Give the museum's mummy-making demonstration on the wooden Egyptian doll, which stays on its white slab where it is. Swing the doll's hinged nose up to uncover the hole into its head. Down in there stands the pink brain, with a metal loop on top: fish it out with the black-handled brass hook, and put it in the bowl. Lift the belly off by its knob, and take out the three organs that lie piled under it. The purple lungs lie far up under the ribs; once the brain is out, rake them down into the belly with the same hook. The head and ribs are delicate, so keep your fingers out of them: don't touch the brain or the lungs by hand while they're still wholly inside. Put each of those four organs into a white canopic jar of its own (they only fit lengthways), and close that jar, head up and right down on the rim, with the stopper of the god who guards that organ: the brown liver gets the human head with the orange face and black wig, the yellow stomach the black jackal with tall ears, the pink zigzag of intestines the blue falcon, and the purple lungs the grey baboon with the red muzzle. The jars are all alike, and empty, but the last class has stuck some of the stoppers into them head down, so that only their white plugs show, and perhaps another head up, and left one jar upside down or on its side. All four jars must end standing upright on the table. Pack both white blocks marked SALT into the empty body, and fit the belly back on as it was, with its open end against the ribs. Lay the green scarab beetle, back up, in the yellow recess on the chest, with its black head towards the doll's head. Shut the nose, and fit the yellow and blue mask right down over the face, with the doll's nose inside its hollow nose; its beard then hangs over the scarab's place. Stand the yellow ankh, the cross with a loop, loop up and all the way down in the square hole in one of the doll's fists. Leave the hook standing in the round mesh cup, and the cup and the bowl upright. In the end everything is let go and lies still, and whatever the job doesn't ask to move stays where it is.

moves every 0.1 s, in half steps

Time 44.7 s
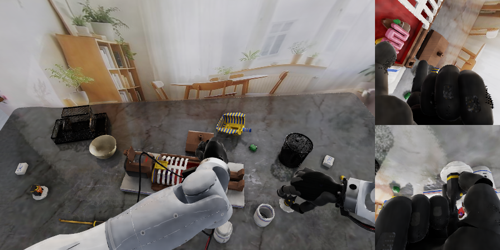C549 R571660316456587478545500411017e618557248 L509650342471595513525494597043e437610263

R510512495 L506510494
R510512495 L507512493501502503500
R510512495500502500490 L506510494502502504500
R509512494 L506510494
R505506496 L504508493
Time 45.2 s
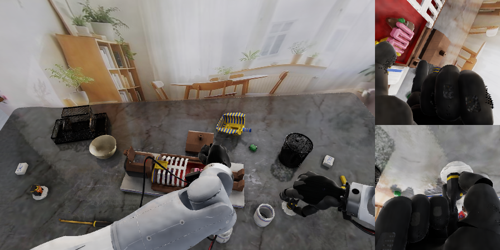C549 R573663314456587478544500410017e618558249 L511652341469594516526493596043e438611263

L499504497
hold
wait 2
R499510502
R499518502
R500522500499500497490
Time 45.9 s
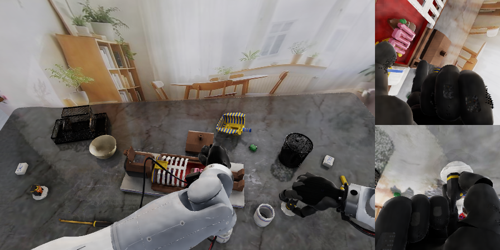C549 R573665315456587478544500410017e617559250 L511653340469594516526493596043e438611263

R501518498
R498516499
R500514500
R500514500
R501514498
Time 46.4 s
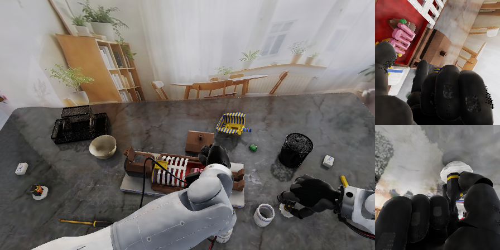C549 R573669315456587478544500410017e616561253 L511653340469594516526493596043e438611263

R501510498498500499525
R501504498498500499525
R500502500498500499517
hold
hold
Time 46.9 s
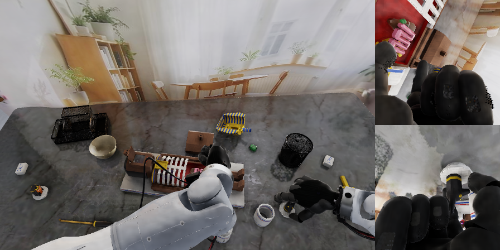C549 R573670315457587477544498410036e616561253 L511653340469594516526493596043e438611263

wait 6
L500512500
L500524500
L498532499
L501528498
L501524498
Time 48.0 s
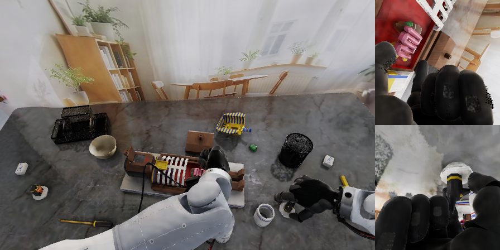C549 R573670315457587477544498410036e616561253 L511658340469594516526492596043e439612262

L501520498
L500516500
L502514501
L503514499
L501514498502500501488
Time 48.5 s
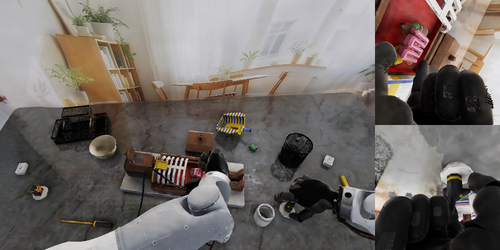C549 R573670315457587477544498410036e616561253 L511662341469594516526492596039e440612261

L501514498502500501488
L501510498500500500466
L500504500498500499471
L500500500498500499476
L500500500499500502476
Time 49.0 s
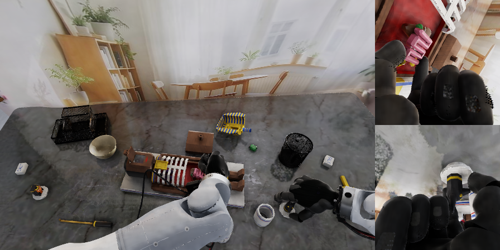C549 R573670315457587477544498410036e616561253 L511663340469594516526492596027e440612261

L500500500499500502476
hold
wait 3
Le489486524
Le483470549
Le481462559
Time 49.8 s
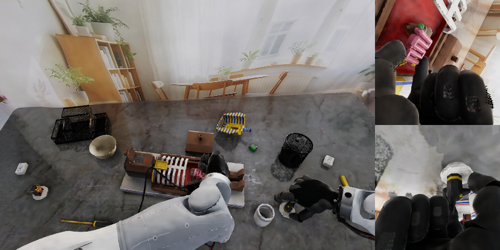C549 R573670315457587477544498410036e616561253 L511663340469594515526493596027e439609265

Le485456561
L494500501e489448566
L491502504e492444564
L488502504
L486504503
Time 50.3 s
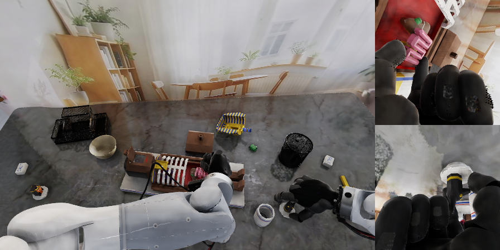C549 R573670315457587477544498410036e616561253 L512662340469593517527492596027e438602275

L487508499
L491506499
L494502501
hold
hold
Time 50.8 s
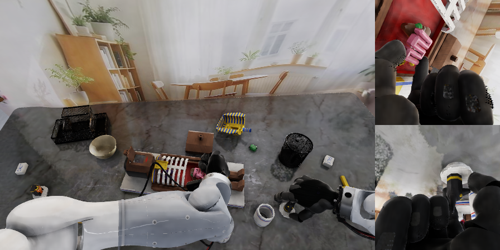C549 R573670315457587477544498410036e616561253 L511663340468593516526492596027e437600277

hold
hold
R500470500 L500492500
R500440500 L500482500
R501450506 L502484501
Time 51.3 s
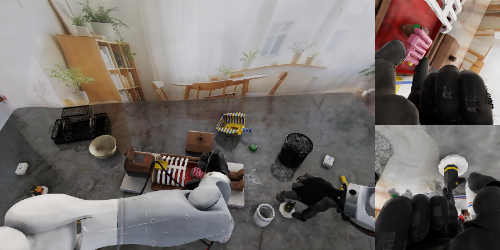C549 R573664314457587476544497410036e618558249 L511661340468593516526493596027e436599278

R500446507 L502456501
R501434503 L500424500
R502448508 L502420497496504488490
R499476509 L498438489491508480490
L487468482486510474490
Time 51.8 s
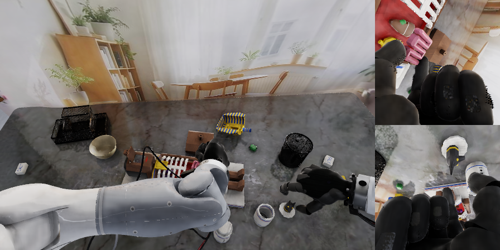C549 R573654314457587477544498410036e620554242 L510648338477597511529496596027e427595280

L489484481482514469490
L482494476479514470490
L481494478480512468490
L483494478480512468490
L481496478481512471490
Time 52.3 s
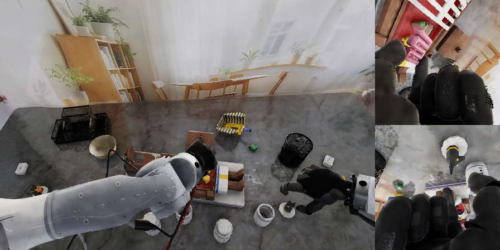C549 R573654314457587477544498410036e620554242 L506646332505600493541504591027e410595273

L482496479482512469490
L482498479480512468490
L480500480479512470490
L480500480481510471490
L479500482481510471490
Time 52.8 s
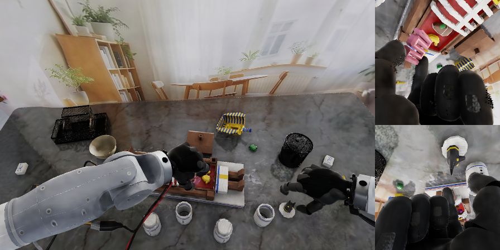C549 R573654315457587477544498410036e620554242 L503646326531591473554507584027e398593265

L480502480481512471490
L477504483481512471490
L479504482478510472490
L479504482478510472490
L480504480481512471490
